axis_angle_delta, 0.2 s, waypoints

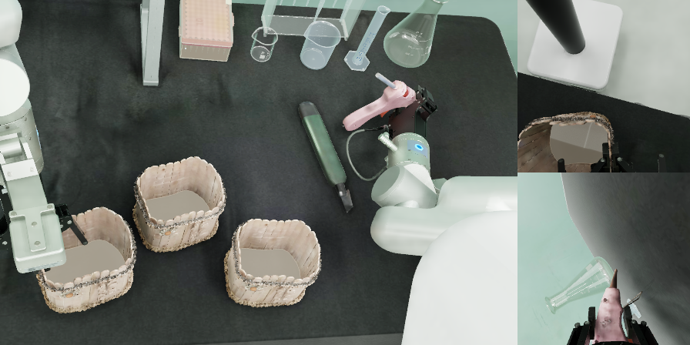R 582 -265 62, 87 -34 -35, -16 48 -86, 34. L 296 272 113, -39 -13 -91, -33 94 0, 3. Camera -6 198 868, 48 -22 -85, -9 -98 20

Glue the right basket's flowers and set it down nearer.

right position: 0.0 0.0 -0.5; rotation: -0.27 -0.96 0.07 0.1; gripper: 0.0
left position: -0.1 0.1 -0.1; rotation: 0.88 0.22 -0.41 0.1; gripper: 0.0
